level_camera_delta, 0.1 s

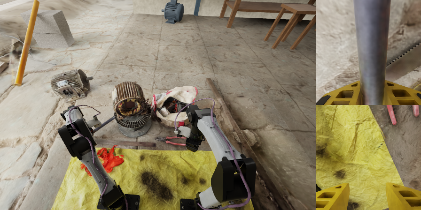R 200 675 316, 8 100 -5, 49 1 87, 41. L -442 810 442, -1 100 1, 74 1 -68, 18. Camera 828, 1 75 66, 100 -2 0

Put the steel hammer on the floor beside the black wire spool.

R500500500500500500499 L498485534502500503488
